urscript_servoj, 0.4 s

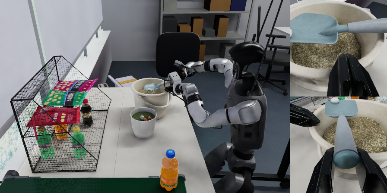R joints -29 -94 39 24 89 -10 63, 314 -285 188, 69 66 -29, 69 -72 0, 24. L joints -76 -3 -35 13 -60 52 33, 334 -191 185, 63 -68 -38, -73 -69 2, 0. Camera 307 948 746, 11 -88 -47, -99 -12 0
servoj([-0.5069, -1.6467, 0.6793, 0.4210, 1.5585, -0.1707, 1.0992]) # right
rq_move(181) # right
servoj([-1.3330, -0.0511, -0.6059, 0.2353, -1.0506, 0.9044, 0.5803]) # left
rq_move(255) # left

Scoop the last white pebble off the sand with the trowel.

servoj([-0.5020, -1.6390, 0.6730, 0.4442, 1.5881, -0.1741, 1.1189]) # right
rq_move(255) # right
servoj([-1.3178, -0.0467, -0.6198, 0.2428, -1.0547, 0.9211, 0.5762]) # left
